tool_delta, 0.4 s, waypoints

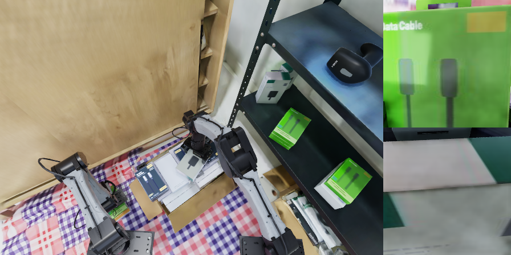R 37 953 374, -5 96 -27, 82 -11 -56, 88. L -384 1170 213, -24 95 21, 79 7 61, 92. Camera 1226, 2 87 49, 100 -2 0

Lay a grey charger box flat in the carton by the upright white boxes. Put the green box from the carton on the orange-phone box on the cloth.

R498498499502499500478 L497501497501499500475
